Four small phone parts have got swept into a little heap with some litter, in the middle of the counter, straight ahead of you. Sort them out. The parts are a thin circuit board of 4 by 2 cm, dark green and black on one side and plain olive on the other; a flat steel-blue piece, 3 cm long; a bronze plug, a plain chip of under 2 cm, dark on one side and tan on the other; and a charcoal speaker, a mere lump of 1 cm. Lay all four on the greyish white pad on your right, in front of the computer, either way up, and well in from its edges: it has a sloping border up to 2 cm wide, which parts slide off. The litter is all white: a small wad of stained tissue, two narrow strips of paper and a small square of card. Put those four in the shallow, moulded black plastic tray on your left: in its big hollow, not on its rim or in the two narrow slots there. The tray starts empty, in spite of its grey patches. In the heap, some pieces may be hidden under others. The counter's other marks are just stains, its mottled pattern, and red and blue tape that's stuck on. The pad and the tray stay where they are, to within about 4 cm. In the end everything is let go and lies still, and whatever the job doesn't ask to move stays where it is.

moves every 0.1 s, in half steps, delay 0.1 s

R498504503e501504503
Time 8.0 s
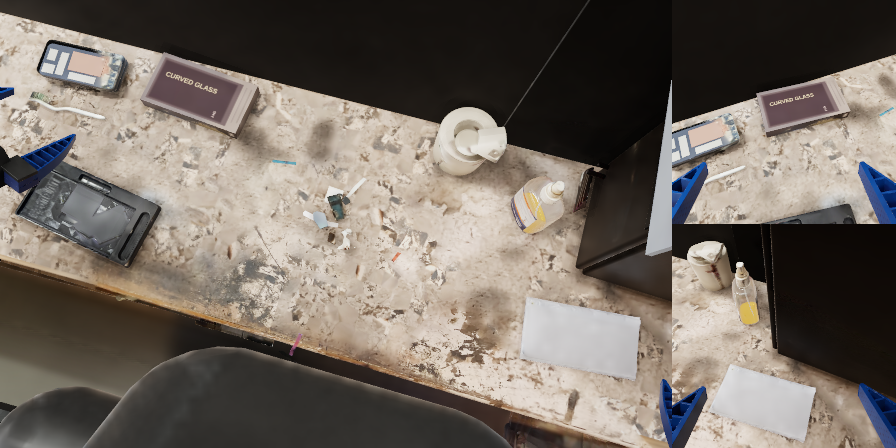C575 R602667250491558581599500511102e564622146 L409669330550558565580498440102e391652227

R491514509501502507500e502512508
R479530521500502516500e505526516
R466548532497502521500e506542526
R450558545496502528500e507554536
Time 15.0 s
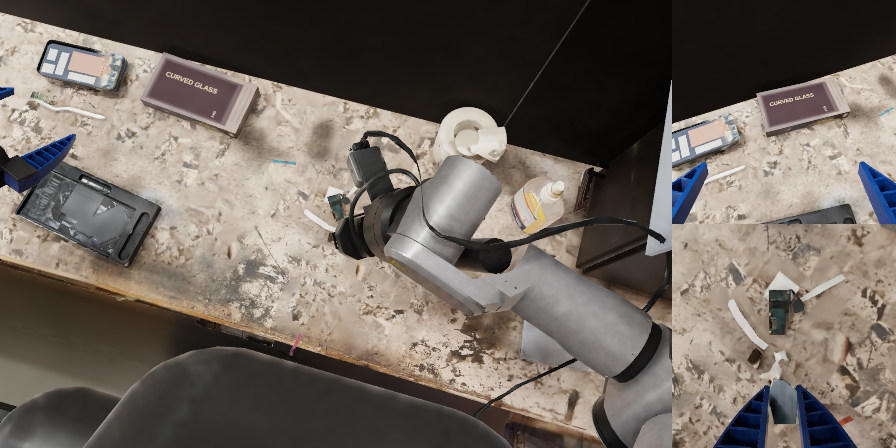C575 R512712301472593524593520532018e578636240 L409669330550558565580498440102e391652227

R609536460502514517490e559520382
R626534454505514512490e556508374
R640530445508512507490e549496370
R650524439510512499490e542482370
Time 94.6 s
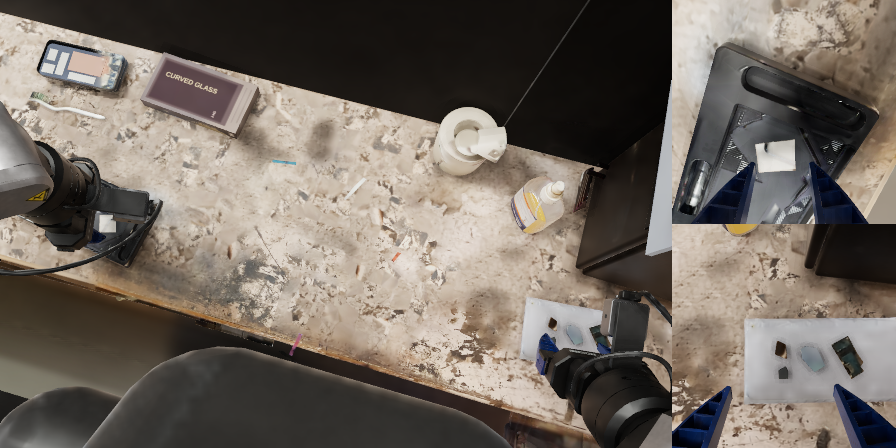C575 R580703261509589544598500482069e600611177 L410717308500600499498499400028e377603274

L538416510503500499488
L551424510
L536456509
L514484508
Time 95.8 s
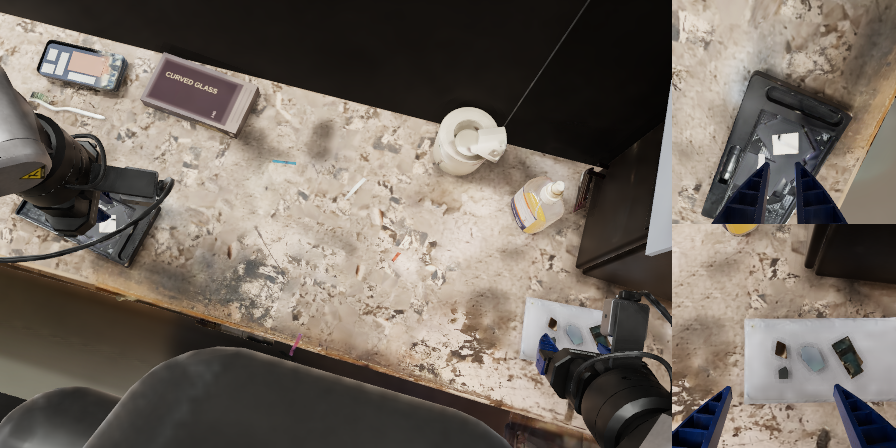C575 R580703261509589544598500482069e600611177 L418703310500600500500500400017e377598275

L561530538498478495500e536548538
L580538545497474494500e551558549
L598540550498470492500e566562555
L615540548497468494500e583562557
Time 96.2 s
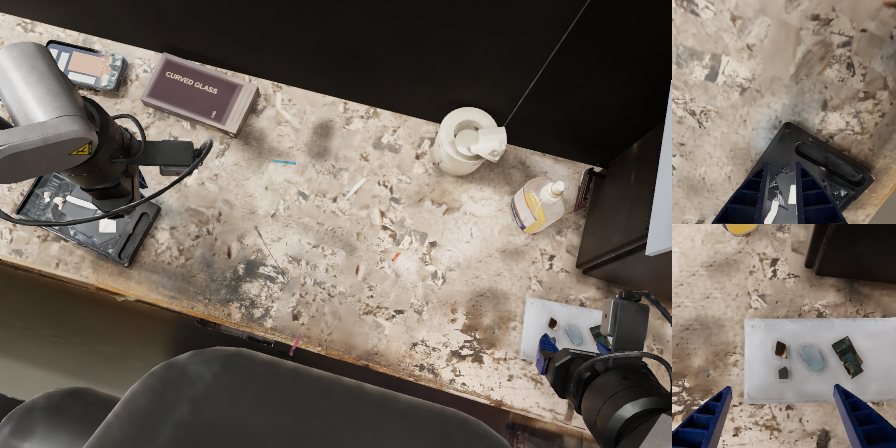C575 R580703261509589544598500482069e600611177 L431710318504600500518499402017e385607283

L631538545496468495500e600560558
L643534538495468497500e619554554
L649528528494466499500e630546547
L653522516495468502500e638536535
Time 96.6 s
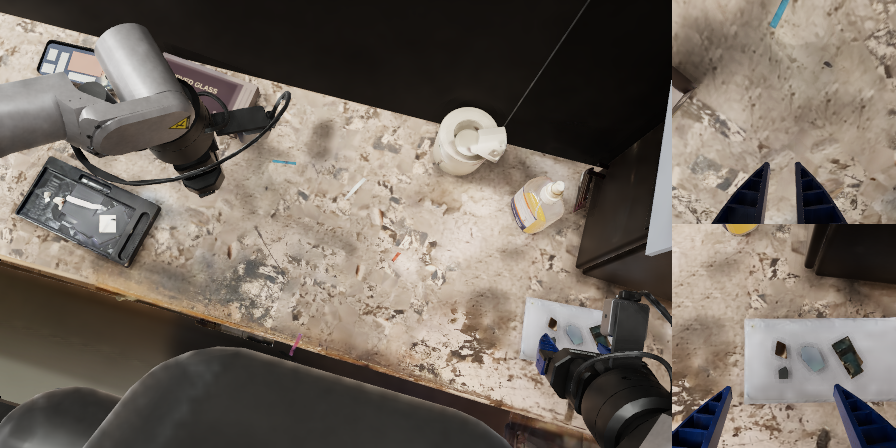C575 R580703261509589544598500482069e600611177 L457717327507600498542495409017e406618293

L649514507498472503500e642524524
L643504497500474504500e637514512
L631498490501476507500e632506500
L616494484501478507500e622502490
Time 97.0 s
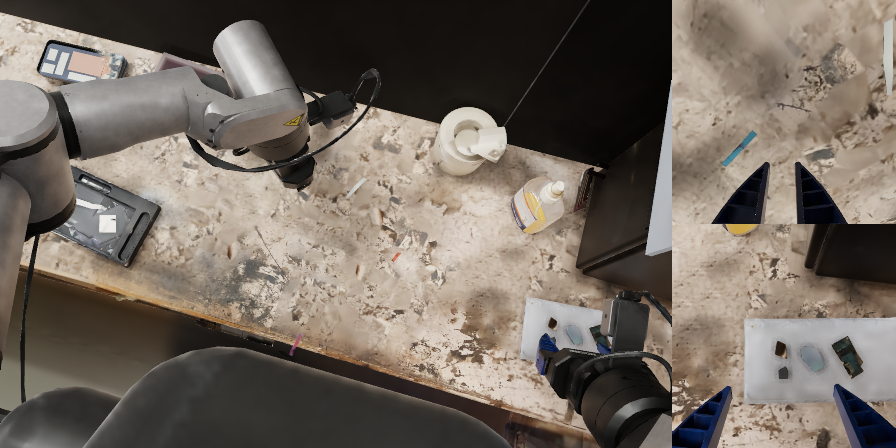C575 R580703261509589544598500482069e600611177 L486720328505600497561495421017e433623298

L599490482503482506500e603498484
L579490482504486505500e580494483
L556492485504490505500e559494485
L532496492503494504500e535496490
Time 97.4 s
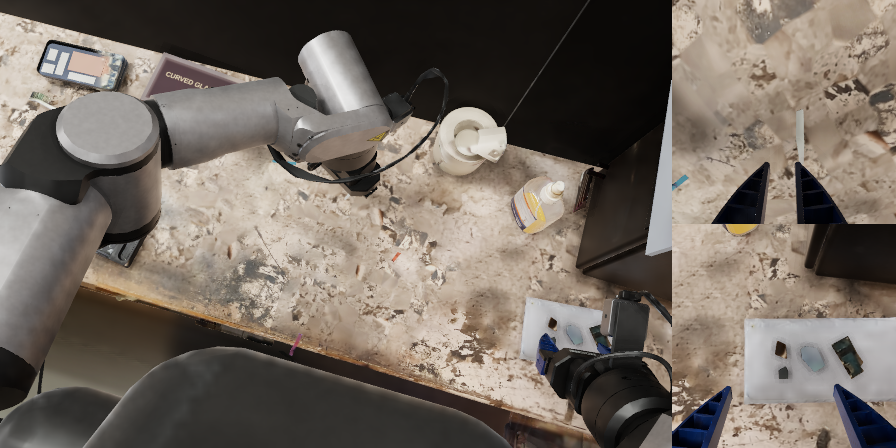C575 R580703261509589544598500482069e600611177 L506718324500600500572500430017e453623295

L514498496e514498496
hold
hold
hold
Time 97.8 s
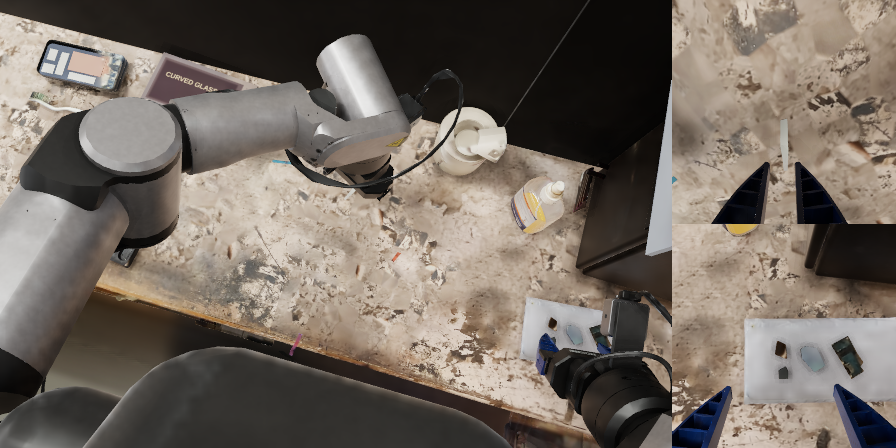C575 R580703261509589544598500482069e600611177 L507718324500600501572501431017e456623294

hold
L501512498
L501524498
L501532498
L498524499
L498520499
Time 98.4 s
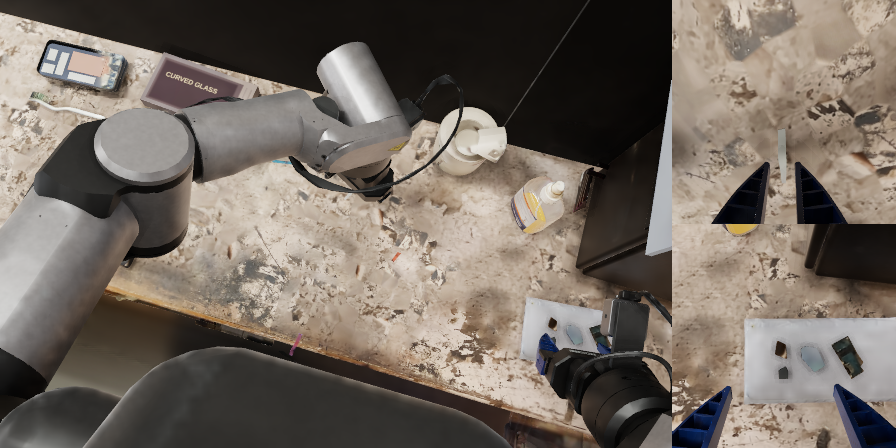C575 R580703261509589544598500482069e600611177 L508722324500600500572501431017e459625292

L499522502
L498520499
L499512497
L498508499
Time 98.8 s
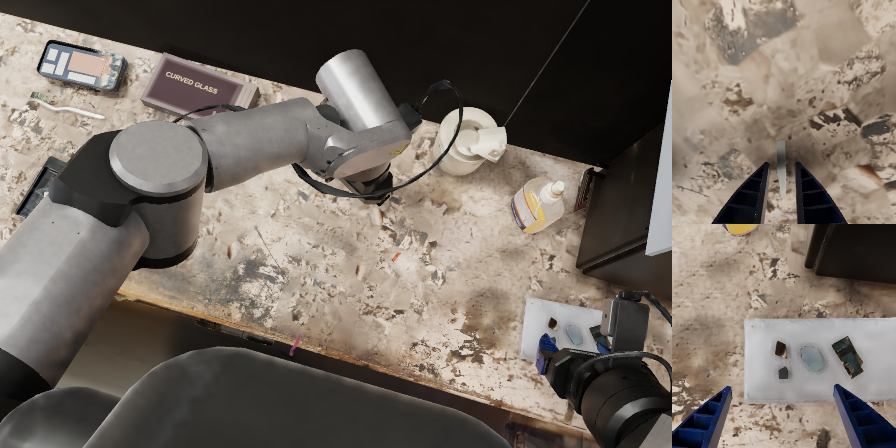C575 R580703261509589544598500482069e600611177 L508725324500600501572501431017e461626290

L500508500
L498506499500500500483
L499504497500500500483
L497504498500500500494
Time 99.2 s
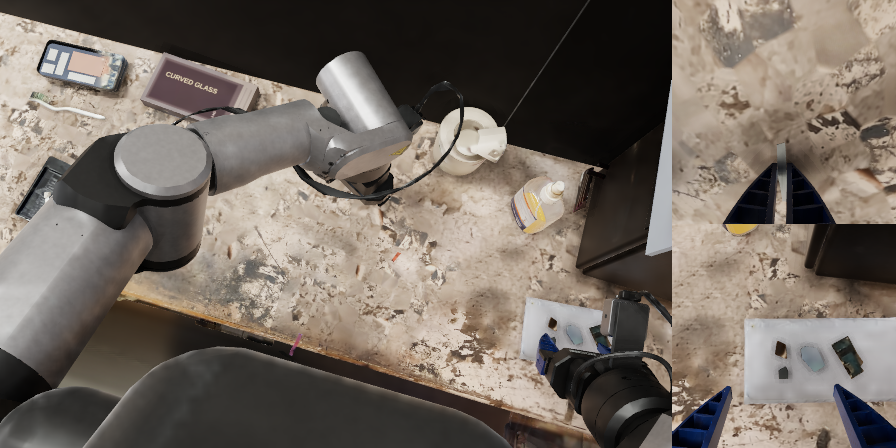C575 R580703261509589544598500482069e600611177 L508725324500600501572500431005e461627290

L496504500
L496504500
L496504500
L496492500
L496480500
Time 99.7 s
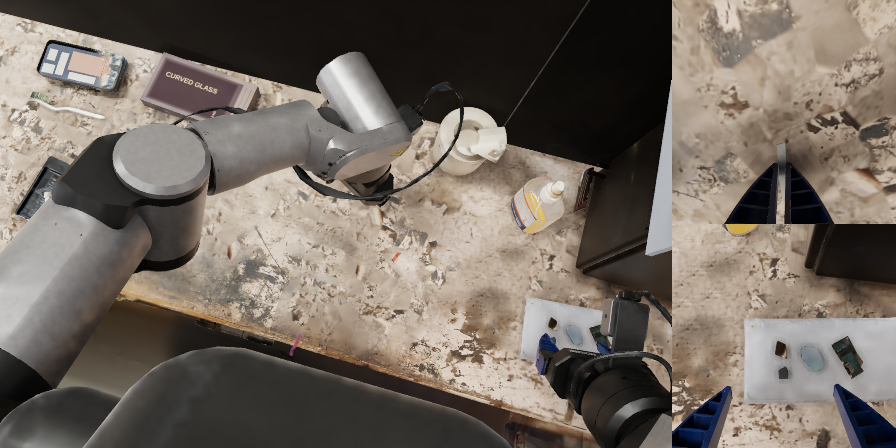C575 R580703261509589544598500482069e600611177 L508725323500600500572500431005e459625291

L490444501
L483416502
L464412503
L450418500e422432541
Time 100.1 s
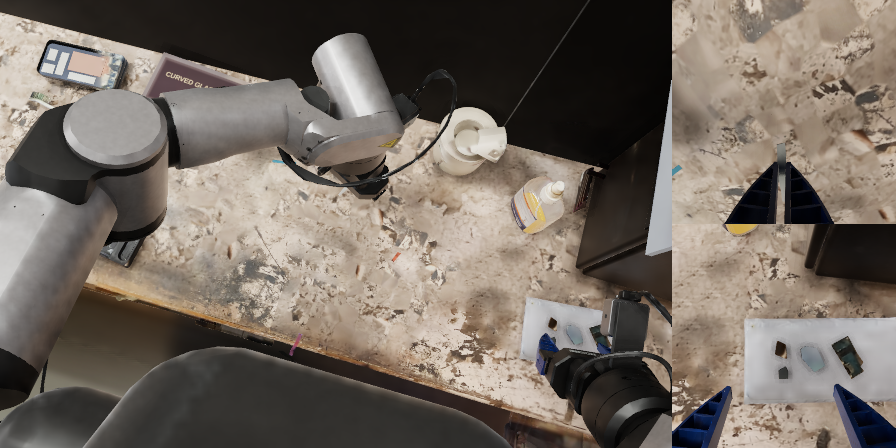C575 R580703261509589544598500482069e600611177 L504714323499600500572501431005e452621296

L465452501e452452524
L488482505
hold
hold
